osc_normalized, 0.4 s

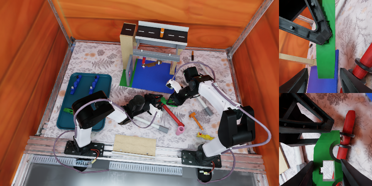R 269 -125 108, -5 57 -82, 76 -51 -40, 34. L 283 -79 90, 55 -79 -26, -49 -5 -87, 43. Camera -135 19 940, 47 2 -88, 8 -100 2

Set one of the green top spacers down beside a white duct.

[0.000, 0.000, 0.000, 0.000, 0.000, 0.000, 1.00, 0.002, 0.001, -0.004, 0.000, 0.000, 0.000, 0.03]
